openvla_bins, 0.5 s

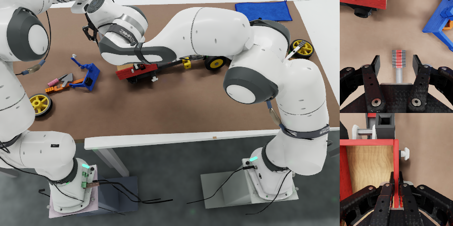R -118 -198 986, 29 36 89, 25 87 -43, 8. L -302 -325 1078, 14 72 68, -93 33 -15, 58. Camera 914, 0 -44 -90

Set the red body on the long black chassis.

129 132 137 128 128 128 1 128 128 128 128 128 128 170
